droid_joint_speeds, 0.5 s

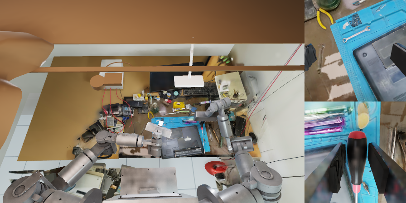R joints 137 -57 -103 -84 28 127 23, 497 -434 78, 2 -5 -100, -7 -100 5, 26. L joints 23 107 -4 -67 -39 95 -76, 435 -82 167, 45 -12 -88, -36 -93 -6, 89. Camera 69 5 1269, 46 -3 -89, -3 -100 2

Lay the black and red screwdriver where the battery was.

[0.42, -0.83, -0.13, 0.76, -0.18, -0.14, 0.79, 0.84, 0.00, 0.00, 0.00, 0.00, 0.00, 0.00, 0.00, 0.09]
